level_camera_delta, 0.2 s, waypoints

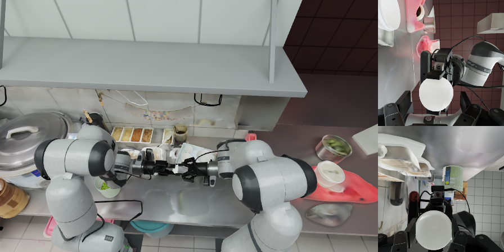R -45 948 496, -97 22 8, -7 5 -100, 53. L -60 945 495, 100 1 -7, 1 -100 -3, 76. Camera 1144, 1 76 65, 100 -2 0

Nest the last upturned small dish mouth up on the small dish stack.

R502498500500500501460 L496500502500501500499
